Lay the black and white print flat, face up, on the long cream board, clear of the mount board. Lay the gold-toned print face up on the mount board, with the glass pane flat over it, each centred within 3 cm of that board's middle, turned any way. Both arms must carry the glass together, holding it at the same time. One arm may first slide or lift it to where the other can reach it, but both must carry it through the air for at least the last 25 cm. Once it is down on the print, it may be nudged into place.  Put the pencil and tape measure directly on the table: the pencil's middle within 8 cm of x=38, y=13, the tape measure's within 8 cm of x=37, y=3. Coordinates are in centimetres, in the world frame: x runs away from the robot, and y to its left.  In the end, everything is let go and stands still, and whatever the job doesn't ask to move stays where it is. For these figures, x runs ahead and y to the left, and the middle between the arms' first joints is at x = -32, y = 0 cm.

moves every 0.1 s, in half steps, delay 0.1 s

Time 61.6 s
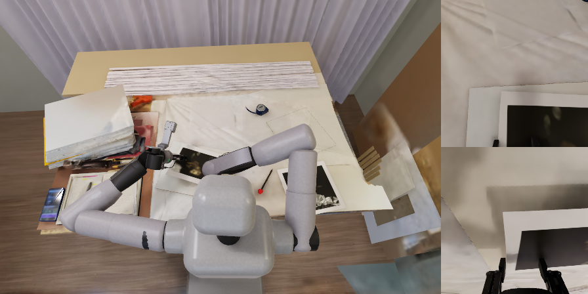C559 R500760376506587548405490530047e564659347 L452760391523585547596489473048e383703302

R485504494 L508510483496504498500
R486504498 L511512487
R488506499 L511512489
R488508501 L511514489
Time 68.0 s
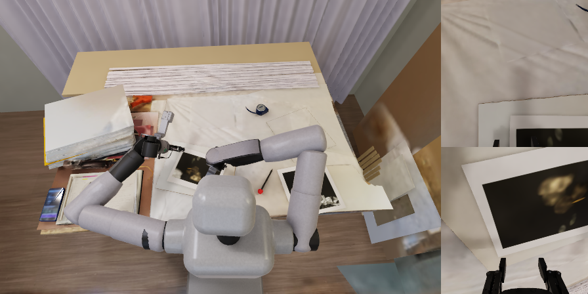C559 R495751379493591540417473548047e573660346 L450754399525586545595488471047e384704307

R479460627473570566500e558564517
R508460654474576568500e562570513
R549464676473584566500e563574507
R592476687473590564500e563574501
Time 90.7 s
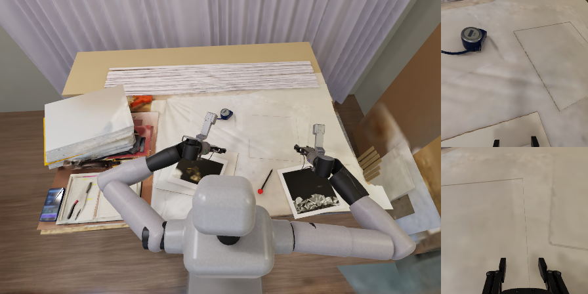C559 R602755401499569572599512490047e634699280 L505750394543579543586479453047e404708337

L665498392507528507500e621468585
L639508383507526511500e623462568
L611516382508522515500e621458554
L582520390508520515500e613458539
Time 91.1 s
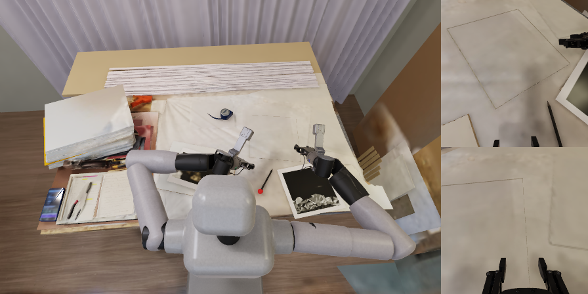C559 R602755401499569573599512490047e634699280 L536751374545580539578486439047e427702353

L557524405508518515500e600460525
L537524423508514515500e584466514
L522520443508510513500e565474508
L510512467505506507500e541484503
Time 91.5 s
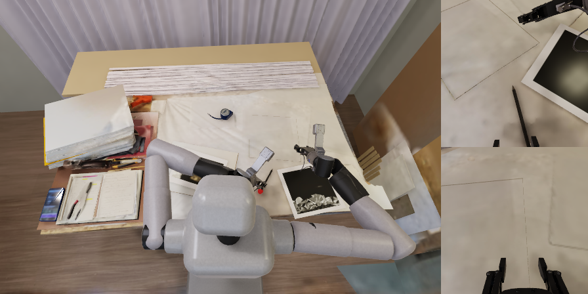C559 R602755401499569573599512490047e634699280 L547755357541583539572497431047e445695358

L504506485e516494500
L502502496
hold
hold
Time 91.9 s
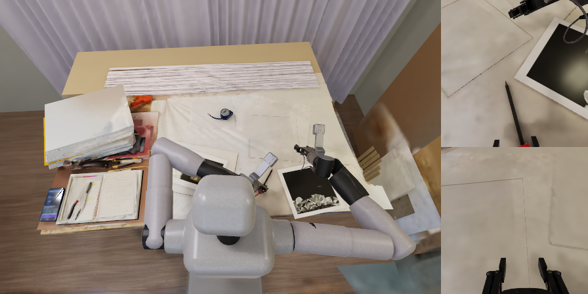C559 R602755401499569573599512490047e634699280 L548756354540583539571499430047e450693358

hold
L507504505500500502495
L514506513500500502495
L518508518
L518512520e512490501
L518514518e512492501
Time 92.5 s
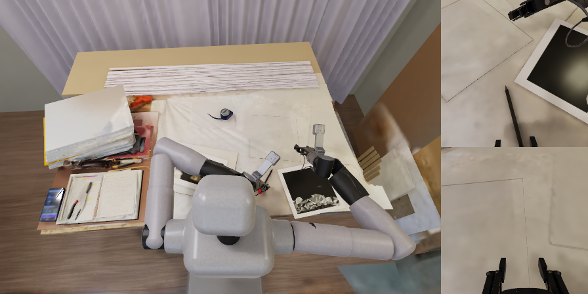C559 R602755401499569573599512490047e634699280 L550757356539583539571500430042e452693358

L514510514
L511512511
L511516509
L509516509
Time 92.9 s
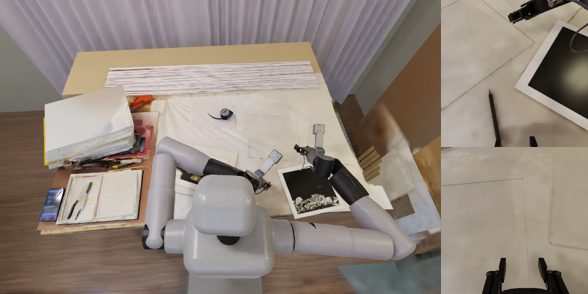C559 R602755401499569573599512490047e634699280 L553760359539583540571500430042e454693358

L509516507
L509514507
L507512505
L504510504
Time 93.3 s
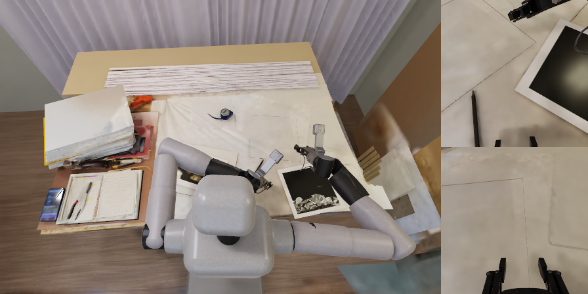C559 R602755401499569573599512490047e634699280 L555762361539583540571500430042e455694358

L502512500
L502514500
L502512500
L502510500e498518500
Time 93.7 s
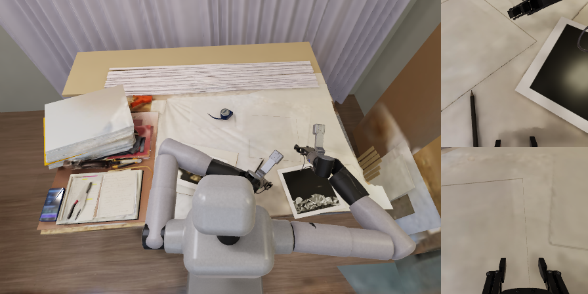C559 R602755401499569573599512490047e634699280 L555764361539583540571500430042e455695358

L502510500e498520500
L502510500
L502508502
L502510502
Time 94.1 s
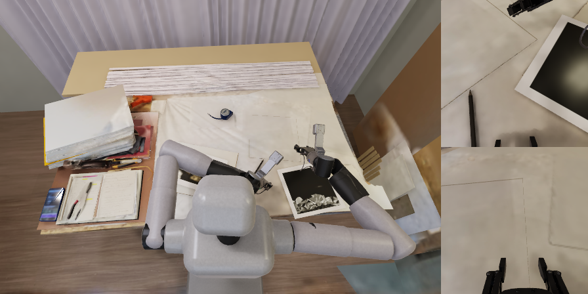C559 R602755401499569573599512490047e634699280 L555766361539583540571500430042e456698358

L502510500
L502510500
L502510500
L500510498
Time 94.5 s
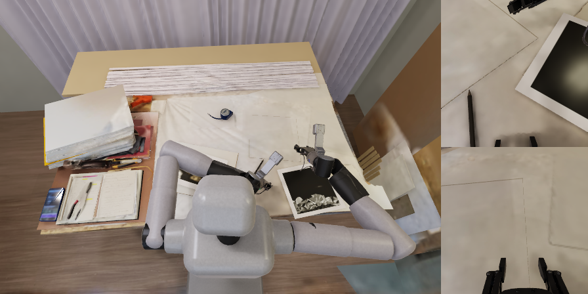C559 R602755401499569573599512490047e634699280 L555768362539583540571500430042e456698358

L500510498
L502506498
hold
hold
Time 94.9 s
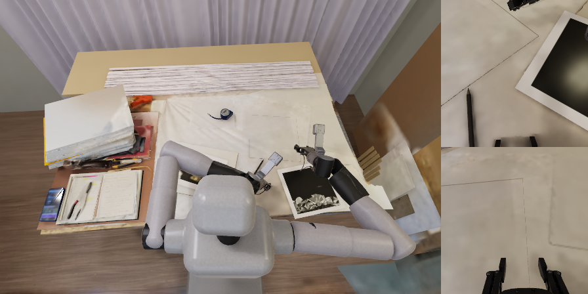C559 R602755401499569573599512490047e634699280 L555769362539583540571500430042e456699358

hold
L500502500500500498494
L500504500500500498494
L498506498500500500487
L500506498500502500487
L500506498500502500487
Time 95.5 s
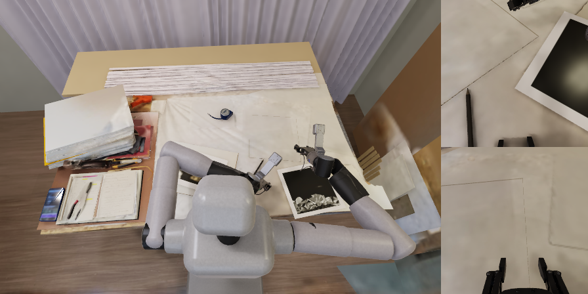C559 R602755401499569573599512490047e634699280 L556770362540583540571500430031e456699358

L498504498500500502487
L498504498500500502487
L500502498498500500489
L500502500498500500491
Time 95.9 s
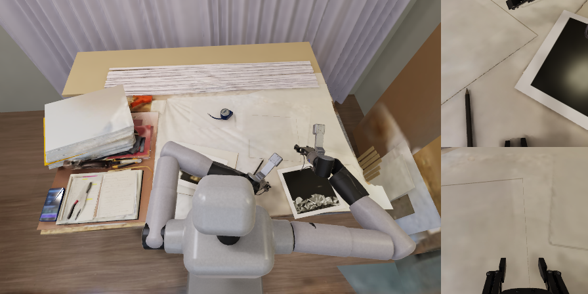C559 R602755401499569573599512490047e634699280 L556770361539583540571500429012e456700358

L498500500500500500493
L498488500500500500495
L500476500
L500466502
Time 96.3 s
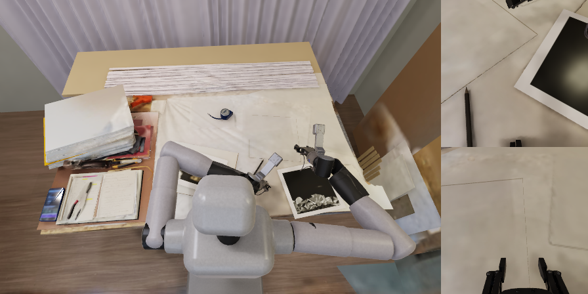C559 R602755401499569573599512490047e634699280 L555769361539583539571500429000e456699358

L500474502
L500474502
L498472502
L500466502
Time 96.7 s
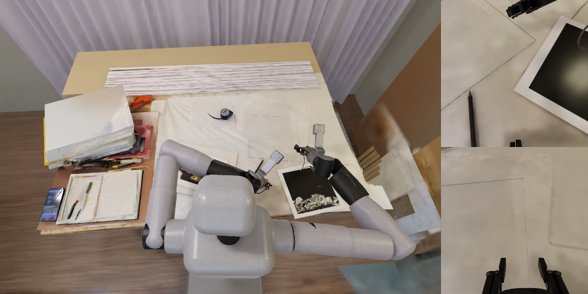C559 R602755401499569573599512490047e634699280 L556764361539583539571500429000e456697358

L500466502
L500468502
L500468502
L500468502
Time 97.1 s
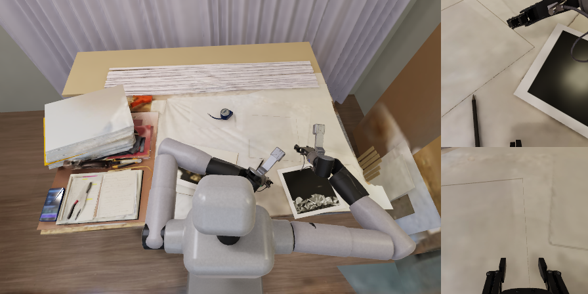C559 R602755401499569573599512490047e634699280 L556759361539583539571500429000e455694358

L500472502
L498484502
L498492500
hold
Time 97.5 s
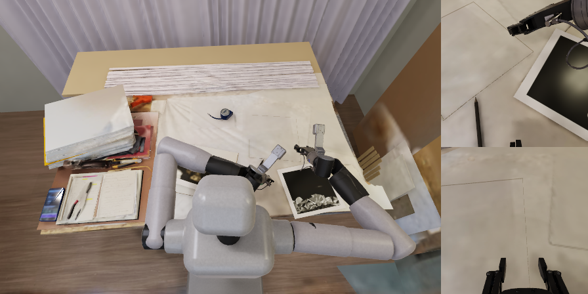C559 R602755401499569573599512490047e634699280 L556755361539583539571500429000e455692358

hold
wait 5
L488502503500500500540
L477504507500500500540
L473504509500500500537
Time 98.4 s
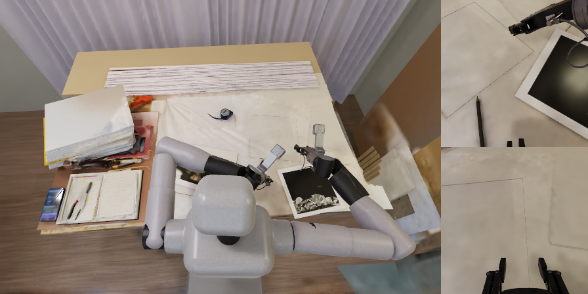C559 R602755401499569573599512490047e634699280 L554754362539583540571500429018e453692358

L473506509500500500518
L481504506500500500506
L481504506
L480504504
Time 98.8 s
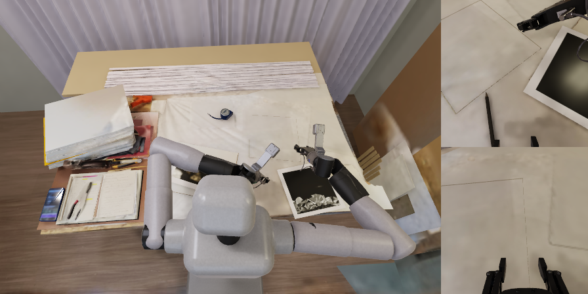C559 R602755401499569573599512490047e634699280 L549755363540583540571500429046e448692358

L479504507e477488497
L481504506e479486496
L481504506
L483504506
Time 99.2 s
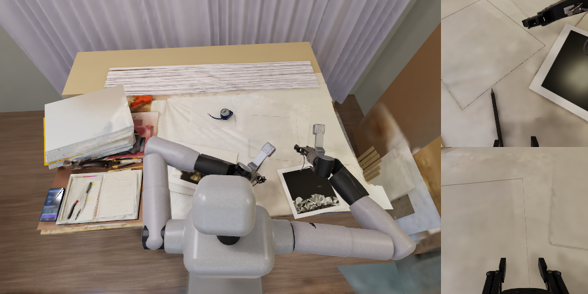C559 R602755401499569573599512490047e634699280 L546755364540583539571500429046e444690358

L488504503
L488502503
L488502503
L488502503
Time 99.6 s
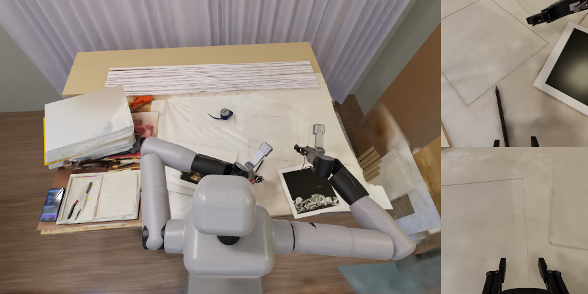C559 R602755401499569573599512490047e634699280 L543755365539583539571500429046e441690357

L490504503
L492504503
L492502503
L492502501
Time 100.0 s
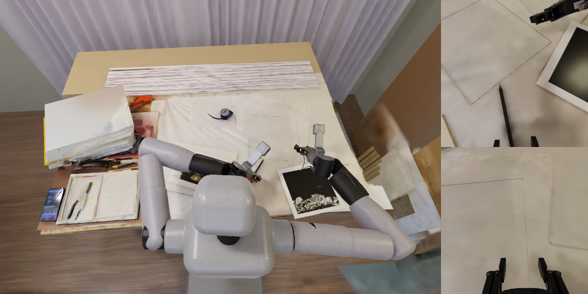C559 R602755401499569573599512490047e634699280 L541756366539583539571500429046e439690357

L490502503
L490504503
L490504503
L492502501
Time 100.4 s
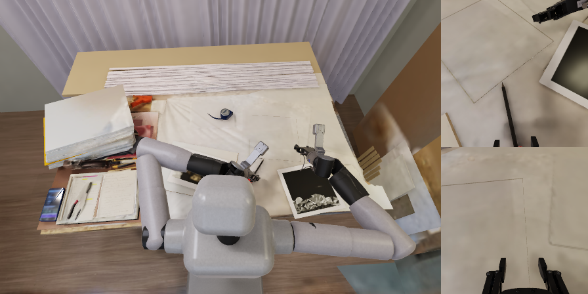C559 R602755401499569573599512490047e634699280 L539756366539583540571500429046e437690356

L492502503
L492502503
L492502503
L496502500
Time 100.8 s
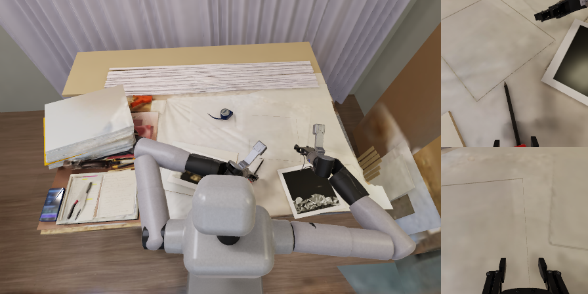C559 R602755401499569573599512490047e634699280 L538756367539583539571500429046e435690356

hold
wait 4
L507504507500500500495
L512506515500500500495
L516510520
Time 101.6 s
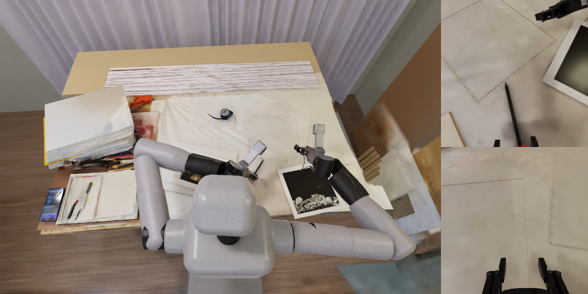C559 R602755401499569573599512490047e634699280 L538756368540583540571500429043e435690356

L518514520
L516516518
L512514513
L511516511
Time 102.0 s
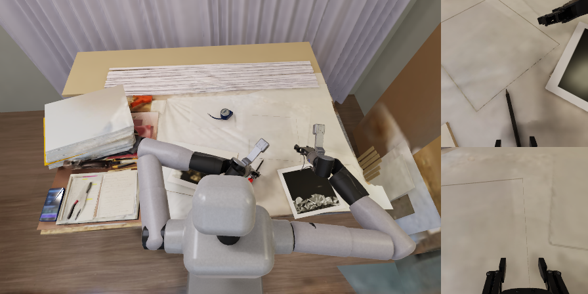C559 R602755401499569573599512490047e634699280 L541758372540583540571500429042e438691357

L511516509
L509518509
L509516507
L507516505
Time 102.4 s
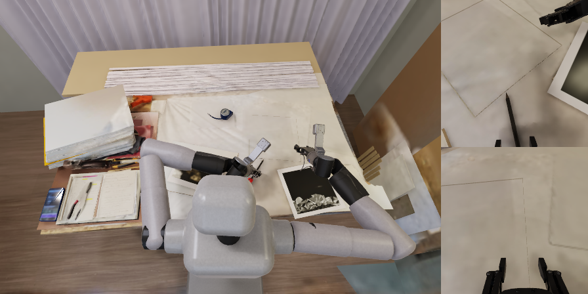C559 R602755401499569573599512490047e634699280 L543761374540583540571500429042e440693357

L506512503e504520502
L504512504e502522500
L504512502
L502512502
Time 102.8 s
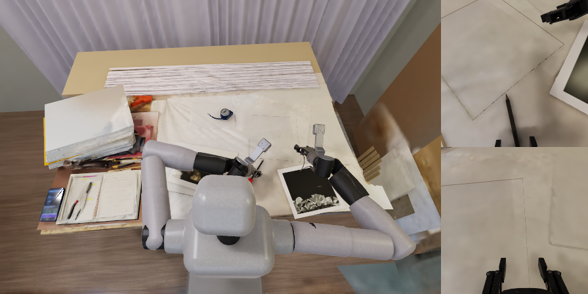C559 R602755401499569573599512490047e634699280 L544763375539583540571500429042e441696357

L502512500
L502512500
L502510500
L502510500
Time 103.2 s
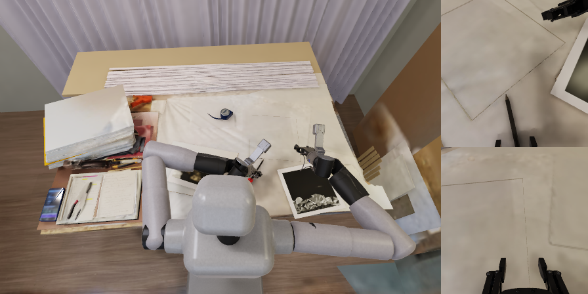C559 R602755401499569573599512490047e634699280 L545765375539583540571500429042e441697357

L502512500
L502512500
L502510500
L502510500
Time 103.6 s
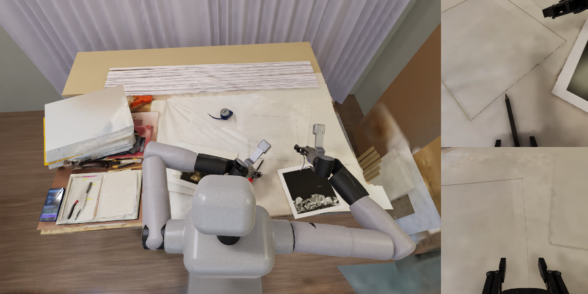C559 R602755401499569573599512490047e634699280 L545767375539583540571500429042e441698357

L502510500
L500510500
L500510500
L500508500
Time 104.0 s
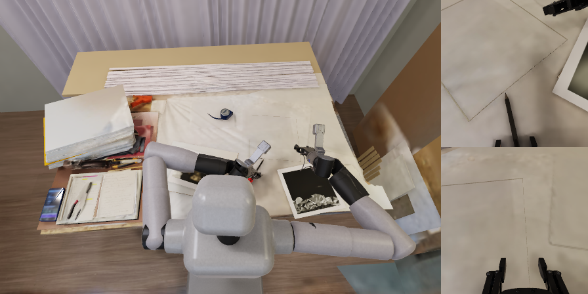C559 R602755401499569573599512490047e634699280 L545768375540583540571500429042e442698357

L500504500
hold
Le500512500
L502504500500500500494
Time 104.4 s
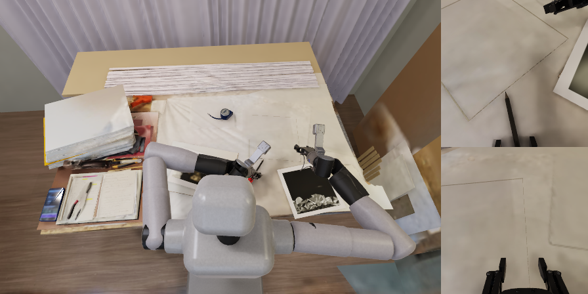C559 R602755401499569573599512490047e634699280 L545769375539583540571500429042e442699357

L502504500500500500494
L500504500500500500487
L500506500500500500487
L500506500500500500487
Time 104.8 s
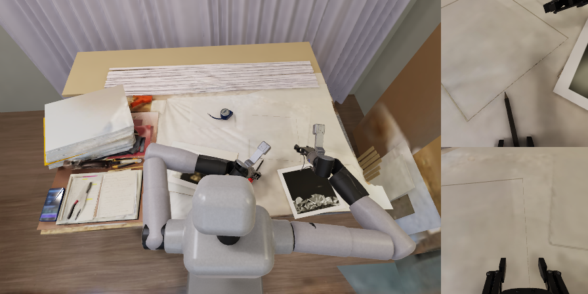C559 R602755401499569573599512490047e634699280 L545770375540583540571500429030e442700357

L500504498500500500487
L500502498498500500487
L500502498498500500489
L500500500500500500491
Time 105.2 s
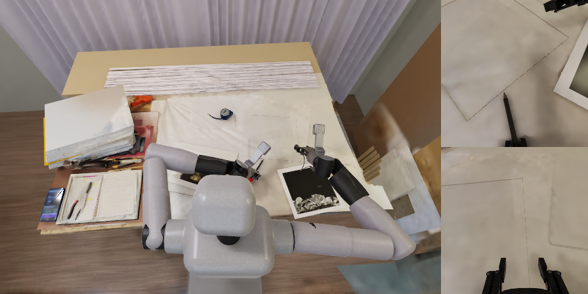C559 R602755401499569573599512490047e634699280 L545770375540583540571500429012e442701357

L500500500500500500494
L500488500500500500495
L500476500500500500495
L500466502502500500495
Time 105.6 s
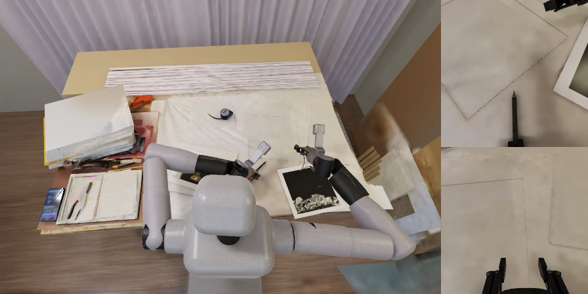C559 R602755401499569573599512490047e634699280 L545769375539583539571500429006e442700357

L500474502502500500504
L500476500
L498472500
L500466502
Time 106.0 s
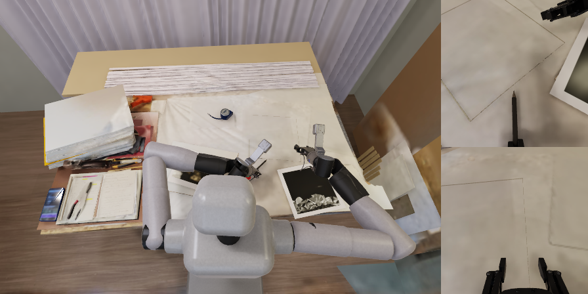C559 R602755401499569573599512490047e634699280 L545764375539583539571500429006e441698357

L500464504
L500468502
L500468502
L500468502
